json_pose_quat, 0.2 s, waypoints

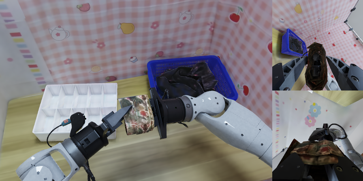R 402 -19 308, 0 98 18, -94 6 -34, 21. L 415 -19 310, 45 -89 3, -37 -15 92, 53. Camera 96 47 800, 61 -17 -78, -27 -96 0
{"right": {"position": [0.402, -0.019, 0.308], "rotation": [0.631, -0.525, 0.365, 0.438], "gripper": 0.021}, "left": {"position": [0.415, -0.019, 0.310], "rotation": [0.651, 0.694, 0.021, 0.307], "gripper": 0.053}}

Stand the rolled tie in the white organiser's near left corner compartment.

{"right": {"position": [0.402, -0.027, 0.306], "rotation": [0.631, -0.526, 0.367, 0.437], "gripper": 0.020}, "left": {"position": [0.417, -0.017, 0.309], "rotation": [0.648, 0.695, 0.025, 0.311], "gripper": 0.047}}
